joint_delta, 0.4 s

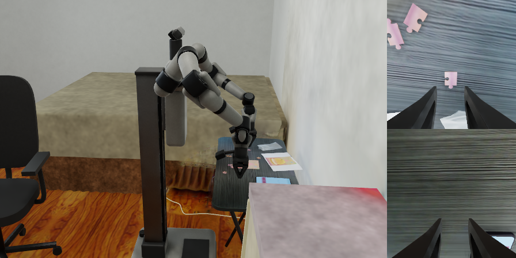R joints -53 70 -82 -108 -65 -37 -38, 331 -257 73, 0 0 -100, 5 100 0, 28. L joints -33 54 -55 -101 -62 -42 -57, 407 185 37, 1 0 -100, -10 99 0, 30. Torso joints 649. Base. Camera 209 -1732 822, -5 94 -34, 100 6 0

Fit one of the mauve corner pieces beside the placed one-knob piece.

R500527524558441449593499 L505487502516487492506499 B500500500
